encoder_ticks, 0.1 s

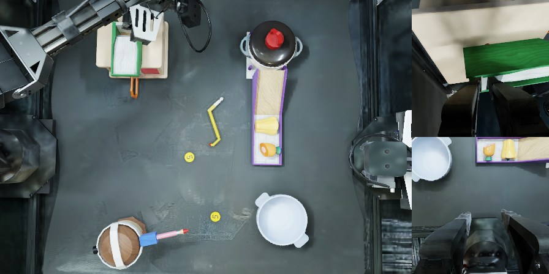R joints 0 -50 37 0 82 1, -5 -296 253, -1 34 -94, 100 0 -1, 36. L joints 37 35 -27 14 110 40, 288 172 150, -8 50 -86, -100 1 10, 7. Camera -3 1 854, 6 -1 -100, 0 -100 1
2045,1477,2469,2053,2983,2057,36,2467,2441,1738,2208,3301,2500,7

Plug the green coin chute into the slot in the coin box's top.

2045,1477,2469,2053,2983,2057,35,2467,2442,1738,2208,3302,2500,0
